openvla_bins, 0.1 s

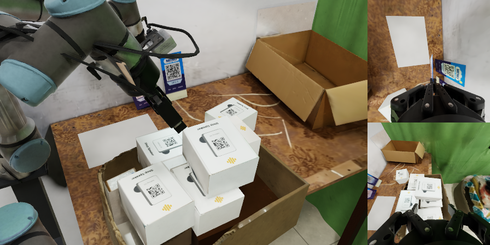R -23 -10 697, 45 56 70, 44 54 -72, 87. L -150 -203 1269, 13 62 78, -35 -70 62, 3. Camera 854, 0 -79 -61

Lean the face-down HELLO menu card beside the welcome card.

128 128 128 128 128 128 254 119 129 126 126 122 130 0
